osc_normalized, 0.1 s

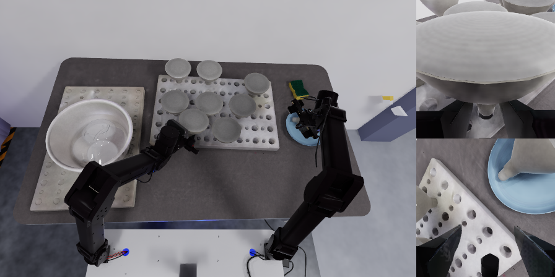R 474 -419 143, 49 5 -87, -71 -56 -43, 68. L 440 0 77, 68 -54 -50, -62 -79 0, 33. Camera 2 -2 925, 44 -7 -90, -2 -100 7

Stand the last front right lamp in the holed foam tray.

[0.021, -0.043, -0.022, 0.027, 0.016, -0.113, -0.48, 0.000, 0.000, 0.000, 0.000, 0.000, 0.000, 1.00]
